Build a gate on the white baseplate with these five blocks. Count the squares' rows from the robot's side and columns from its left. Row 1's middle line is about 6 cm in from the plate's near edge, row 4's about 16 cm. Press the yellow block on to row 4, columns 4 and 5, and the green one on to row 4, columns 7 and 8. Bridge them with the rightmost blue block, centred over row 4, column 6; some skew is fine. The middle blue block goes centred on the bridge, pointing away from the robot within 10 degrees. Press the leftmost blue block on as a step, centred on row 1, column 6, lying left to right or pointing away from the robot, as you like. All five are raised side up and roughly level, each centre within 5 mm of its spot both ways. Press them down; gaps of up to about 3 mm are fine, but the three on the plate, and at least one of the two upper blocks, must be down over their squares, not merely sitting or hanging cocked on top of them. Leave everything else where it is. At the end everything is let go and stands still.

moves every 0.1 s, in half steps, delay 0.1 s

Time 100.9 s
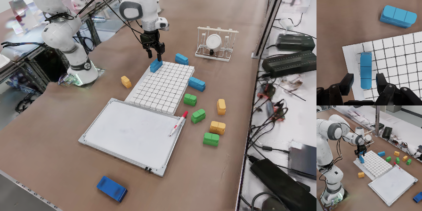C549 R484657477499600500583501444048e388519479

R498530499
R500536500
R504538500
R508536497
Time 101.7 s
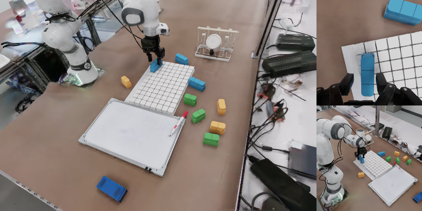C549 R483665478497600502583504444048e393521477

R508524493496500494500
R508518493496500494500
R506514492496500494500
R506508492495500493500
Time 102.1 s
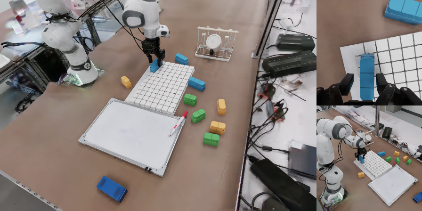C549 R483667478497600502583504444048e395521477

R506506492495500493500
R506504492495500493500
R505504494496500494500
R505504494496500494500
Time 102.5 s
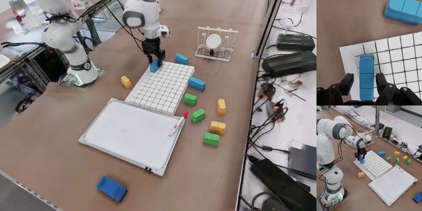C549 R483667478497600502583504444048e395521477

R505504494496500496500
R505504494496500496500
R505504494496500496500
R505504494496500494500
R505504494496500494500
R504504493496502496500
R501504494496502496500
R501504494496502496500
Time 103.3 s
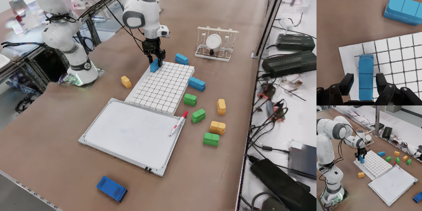C549 R484667478497600502583503445048e395521477

R503504495496502496500
R503504495
R502504496
R502504496
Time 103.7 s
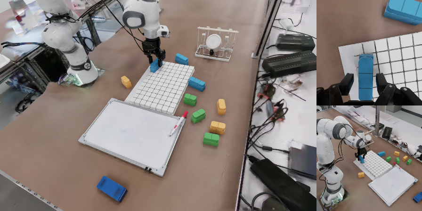C549 R484667478497600501583503445048e395522477

R502504496
R502502496
R502502496
R499504497
R499504497
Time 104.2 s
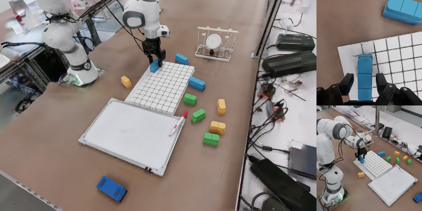C549 R484667477498600501583502444048e395522477

R498504499
R498502499
R498502499499502497460
R498502499499502497460
R498500499499502497460
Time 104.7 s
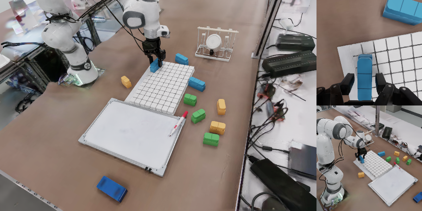C549 R484667477498600501583502444037e395522477

R498500499499502497463
R496486498499502497469
R496472498499502497470
R489452486499498497470
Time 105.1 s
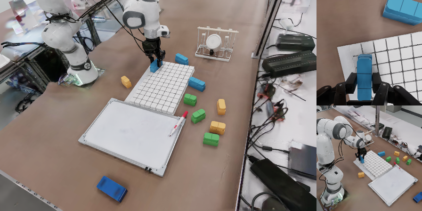C549 R484667477498600501583502444030e394521477

R482434473499494497490
R458442446498486499490
R436454422500480500490
R422472410502476501490
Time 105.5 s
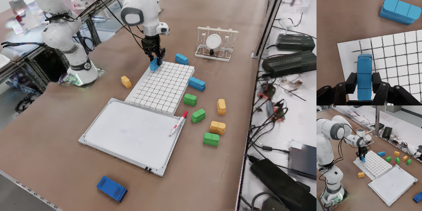C549 R483661471500600499586500449030e390520477

R414482408502476501490
R425496430502480501490
R438506449503482499490
R458520477503488499490
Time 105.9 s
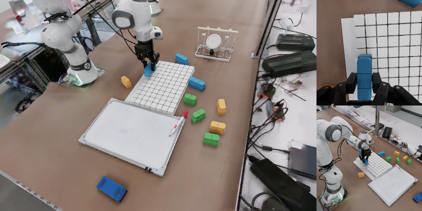C549 R474661458498600499590502457030e385519476

R473532491502492496490
R487530500502496496490
R493526501
R497518501
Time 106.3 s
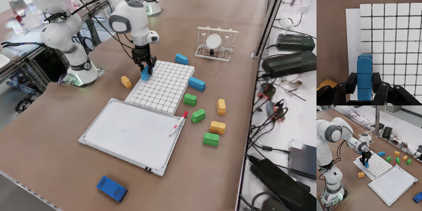C549 R471665457497600500591502460030e385519476

R498512499
R498508499
R499504497
hold
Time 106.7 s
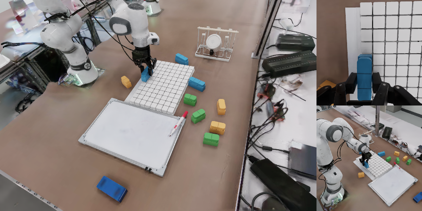C549 R471667457497600500591502460030e386519475

hold
hold
hold
hold
hold
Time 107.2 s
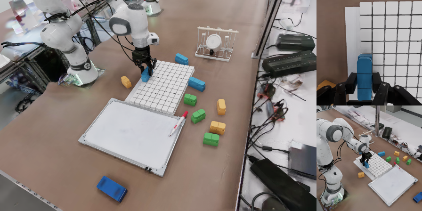C549 R471667456498600500592501460030e386519475

R498500504
R498498504
R500496504
R500496504
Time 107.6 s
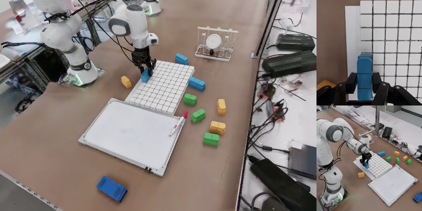C549 R471667456499600500592501460030e386519475

R500496504
R500496504
R500496504
R500496504
R500496504
R498496504
R499496502
R498496499
R498496499
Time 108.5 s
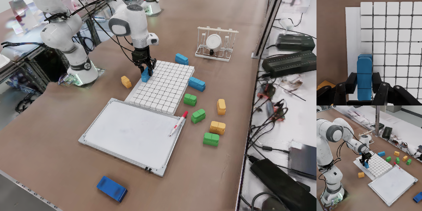C549 R471667457499600500592501461030e386519475

R498496499
hold
hold
hold
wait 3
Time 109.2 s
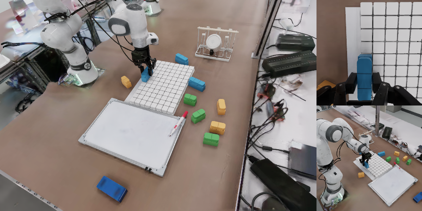C549 R471667457499600500592501460030e385519475

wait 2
R501502498500500500490
R501502498499498497490
R503504499
R503504499
R503504499
R504504497
R504504497
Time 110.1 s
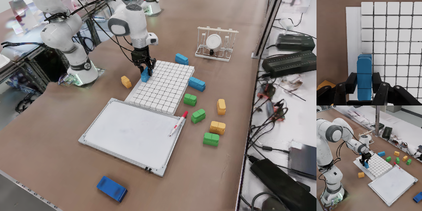C549 R470667457500600500592500461030e385519475

R504504497
R504504497
R505502498
R504502497
R504502497
R503502499
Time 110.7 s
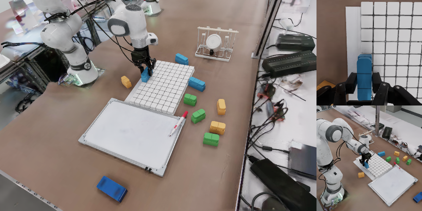C549 R471667457501600500592499461030e386519475

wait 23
R503500499502502501490
hold
hold
hold
hold
hold
hold
hold
hold
hold
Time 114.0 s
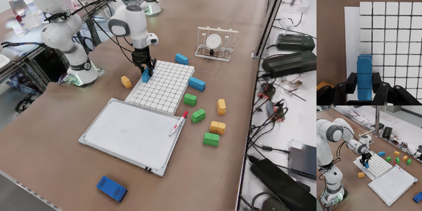C549 R471668457500600500592500461030e386519475

hold
R497498501
R497498501
hold
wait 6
